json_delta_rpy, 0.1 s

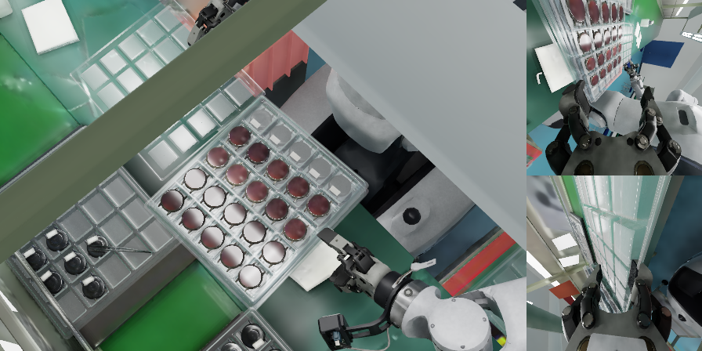R 138 -357 38, 84 -2 -55, -55 2 -84, 48. L 293 183 214, 6 -87 -48, 3 -48 87, 89. Camera 515 257 1150, -23 -25 -94, -73 68 0

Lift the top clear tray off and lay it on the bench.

{"right": {"position": {"x": -8.4, "y": 0.0, "z": -2.1}, "rotation": {"roll": 0.3, "pitch": 0.5, "yaw": 0.1}, "grip": 0.42}}
